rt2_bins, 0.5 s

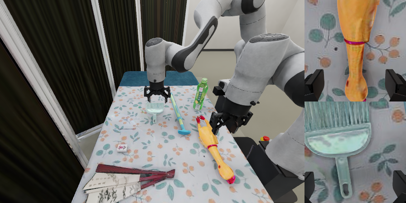R 578 -6 113, -6 -10 -99, -99 10 5, 85. L 319 249 165, 0 0 -100, -99 -15 0, 66. Camera 580 596 550, 4 -81 -59, -100 -5 0

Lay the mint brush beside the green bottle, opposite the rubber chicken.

0 136 130 113 139 121 139 0 128 128 128 128 128 128 58
